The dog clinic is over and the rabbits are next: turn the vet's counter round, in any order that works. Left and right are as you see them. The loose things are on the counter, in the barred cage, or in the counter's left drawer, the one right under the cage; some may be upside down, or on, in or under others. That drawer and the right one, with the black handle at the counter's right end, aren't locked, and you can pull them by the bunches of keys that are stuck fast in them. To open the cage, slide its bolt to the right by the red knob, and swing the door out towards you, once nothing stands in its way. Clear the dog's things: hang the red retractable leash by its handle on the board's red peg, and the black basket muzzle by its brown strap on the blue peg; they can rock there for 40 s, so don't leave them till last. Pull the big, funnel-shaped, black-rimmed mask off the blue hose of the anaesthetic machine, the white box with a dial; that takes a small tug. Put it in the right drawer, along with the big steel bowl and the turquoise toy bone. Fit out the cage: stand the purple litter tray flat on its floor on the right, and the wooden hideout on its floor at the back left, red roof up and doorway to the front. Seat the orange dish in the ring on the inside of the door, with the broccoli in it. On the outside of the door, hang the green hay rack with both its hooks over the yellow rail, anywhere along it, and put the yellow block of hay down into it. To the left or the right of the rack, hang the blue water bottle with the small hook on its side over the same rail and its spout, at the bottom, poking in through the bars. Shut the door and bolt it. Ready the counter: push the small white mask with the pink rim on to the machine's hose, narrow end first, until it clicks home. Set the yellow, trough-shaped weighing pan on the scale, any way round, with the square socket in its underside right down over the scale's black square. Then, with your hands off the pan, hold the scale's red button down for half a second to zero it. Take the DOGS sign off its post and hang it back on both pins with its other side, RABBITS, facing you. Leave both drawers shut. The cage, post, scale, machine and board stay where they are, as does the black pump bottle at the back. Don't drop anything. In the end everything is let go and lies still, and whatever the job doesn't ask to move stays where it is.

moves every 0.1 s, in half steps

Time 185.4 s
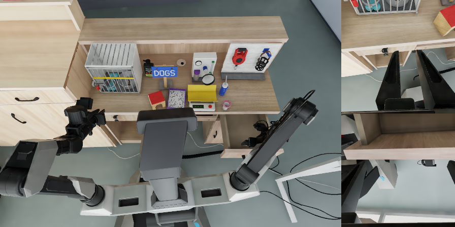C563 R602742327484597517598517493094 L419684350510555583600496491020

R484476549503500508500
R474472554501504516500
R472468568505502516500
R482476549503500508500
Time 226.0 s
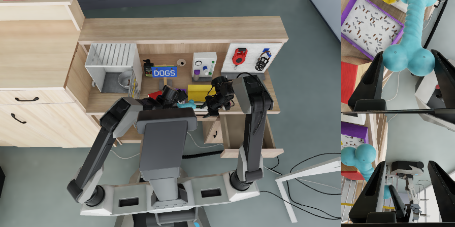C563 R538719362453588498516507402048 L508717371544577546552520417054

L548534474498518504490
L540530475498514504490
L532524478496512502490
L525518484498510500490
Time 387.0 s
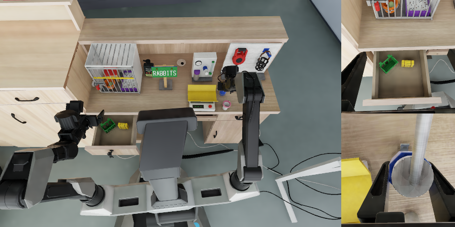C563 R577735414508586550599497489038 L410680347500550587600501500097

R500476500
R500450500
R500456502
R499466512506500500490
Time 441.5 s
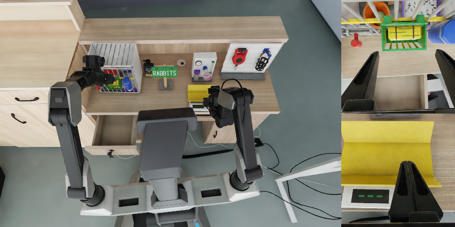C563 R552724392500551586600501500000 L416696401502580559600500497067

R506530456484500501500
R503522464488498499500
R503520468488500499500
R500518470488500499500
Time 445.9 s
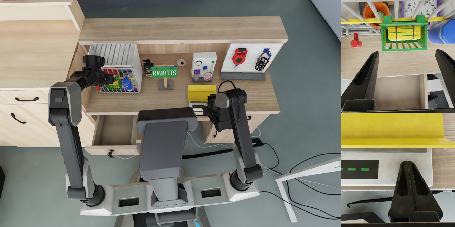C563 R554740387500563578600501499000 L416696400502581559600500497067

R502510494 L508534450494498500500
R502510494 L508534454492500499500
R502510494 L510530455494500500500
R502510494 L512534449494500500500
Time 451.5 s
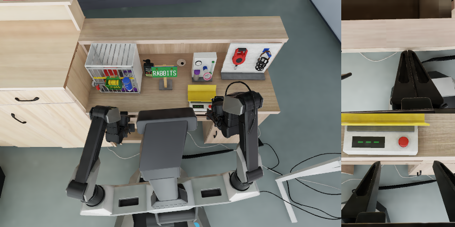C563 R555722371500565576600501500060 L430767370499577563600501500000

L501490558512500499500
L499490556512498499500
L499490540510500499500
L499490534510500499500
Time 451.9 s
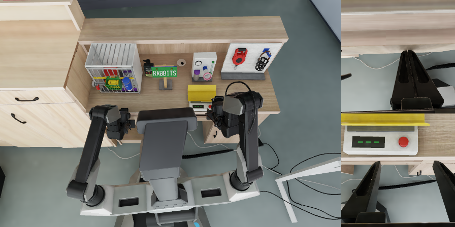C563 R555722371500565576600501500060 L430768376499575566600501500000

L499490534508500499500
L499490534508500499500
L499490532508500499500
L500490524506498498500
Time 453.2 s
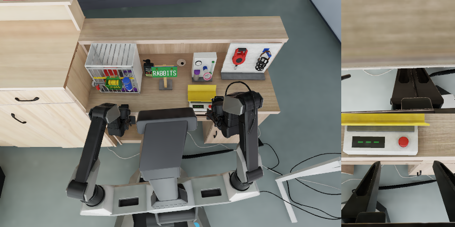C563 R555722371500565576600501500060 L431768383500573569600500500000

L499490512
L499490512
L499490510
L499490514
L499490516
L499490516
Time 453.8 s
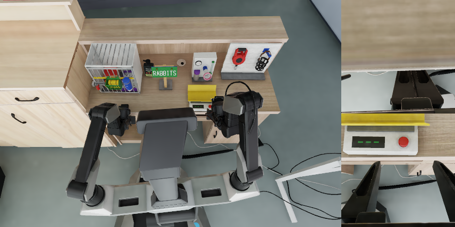C563 R555722371500565576600501500060 L431768383500573568600501500000

L499490516506498500500
L499490516506498500500
L501488516506498500500
L501488516506498500500
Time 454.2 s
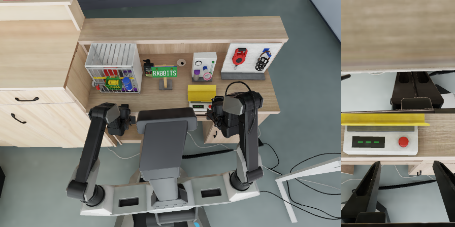C563 R555722371500565576600501500060 L431768383500574568600501500000

L501488516506500498500
L501488516506500498500
L499488516508498499500
L499474490508498499500
L501460464506500498500
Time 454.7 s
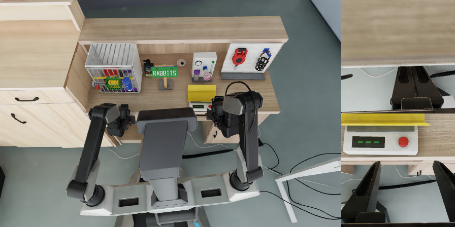C563 R555722371500565576600501500060 L430764383500571571600500500000

L501446440502500500540
L500450420494500502540
L503444416492502501540
L504432424494502502529
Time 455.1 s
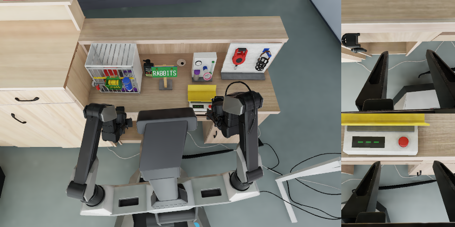C563 R555722371500565576600501500060 L429751371499570572600500501050

L502430428496500502515
L504432428496500500505
L504464450
L502492474
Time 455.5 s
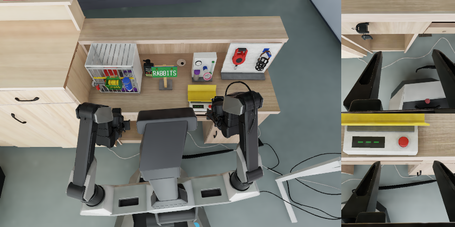C563 R555722371500565576600501500060 L430739363499569573600500502059

L499510486494502502500
L499510486494502502500
L501510486
L501510486
L501508490
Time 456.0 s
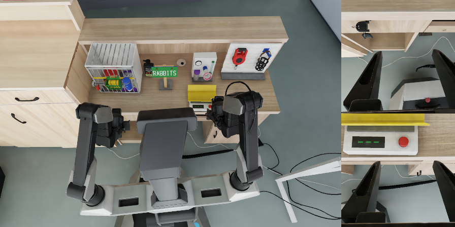C563 R555722371500565576600501500060 L430739362499570572600500501059

L500506494
L500504496
hold
hold
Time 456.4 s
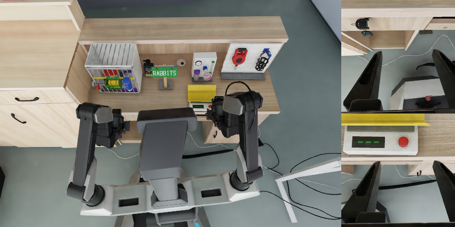C563 R555722371500565576600501500060 L430740361499570571600500501059

hold
hold
hold
hold
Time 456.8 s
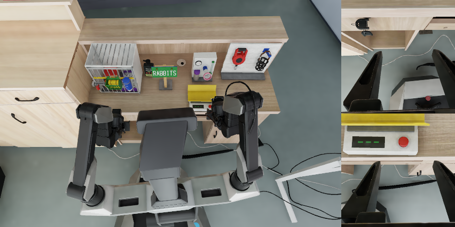C563 R555722371500565576600501500060 L430740361499570571600500501059

hold
hold
hold
hold
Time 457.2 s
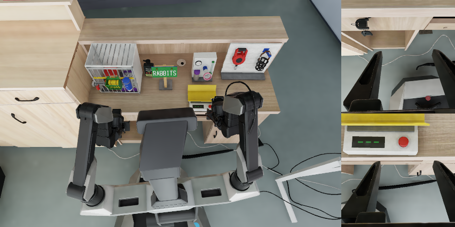C563 R555722371500565576600501500060 L430740361499570571600500501059

hold
hold
hold
hold
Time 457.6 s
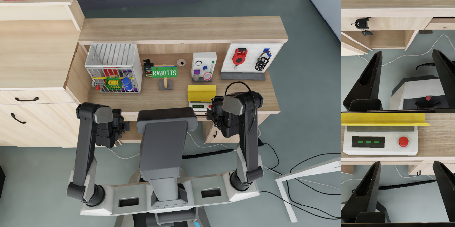C563 R555722371500565576600501500060 L430740361499570571600500501059

done
